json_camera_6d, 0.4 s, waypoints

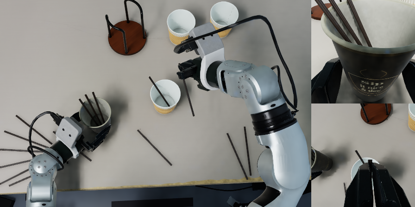R 57 -76 805, -54 -21 82, 81 -38 44, 3. L -139 39 935, 63 -61 48, 76 62 -22, 61. Camera 939, 0 -32 -95
{"right": {"position": [0.057, -0.076, 0.805], "rotation": [-0.219, -0.899, -0.379, 0.814, -0.383, 0.437], "gripper": 0.003}, "left": {"position": [-0.139, 0.039, 0.935], "rotation": [0.160, -0.503, -0.849, 0.756, 0.616, -0.221], "gripper": 0.061}}

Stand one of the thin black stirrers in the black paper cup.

{"right": {"position": [-0.012, -0.096, 0.775], "rotation": [-0.173, -0.814, -0.555, 0.706, -0.496, 0.507], "gripper": 0.000}, "left": {"position": [-0.139, 0.039, 0.935], "rotation": [0.154, -0.504, -0.850, 0.758, 0.612, -0.225], "gripper": 0.058}}
